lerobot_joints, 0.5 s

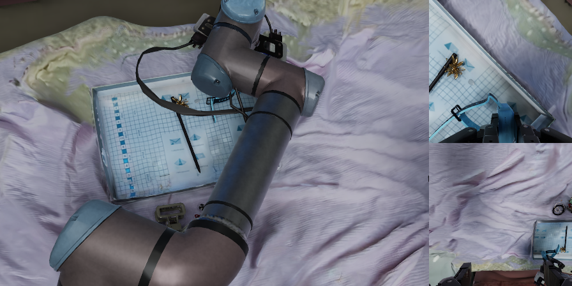R joints 45 -127 111 -94 -69 -40, 375 -333 456, 48 2 -88, 0 100 2, 88. L joints 55 -34 48 -105 -86 100, 768 -80 95, 4 4 -100, 71 -70 0, 21. Camera 126 94 1396, 36 -8 -93, -21 -98 0
{"right_j1.pos": 45.2, "right_j2.pos": -127.0, "right_j3.pos": 111.1, "right_j4.pos": -94.3, "right_j5.pos": -69.4, "right_j6.pos": -40.3, "right_grip.pos": 100, "left_j1.pos": 54.8, "left_j2.pos": -34.0, "left_j3.pos": 47.8, "left_j4.pos": -104.5, "left_j5.pos": -86.5, "left_j6.pos": 100.0, "left_grip.pos": 24}

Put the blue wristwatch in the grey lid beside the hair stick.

{"right_j1.pos": 45.2, "right_j2.pos": -127.0, "right_j3.pos": 111.1, "right_j4.pos": -94.3, "right_j5.pos": -69.4, "right_j6.pos": -40.3, "right_grip.pos": 100, "left_j1.pos": 54.7, "left_j2.pos": -34.2, "left_j3.pos": 52.2, "left_j4.pos": -110.9, "left_j5.pos": -85.9, "left_j6.pos": 107.4, "left_grip.pos": 0}
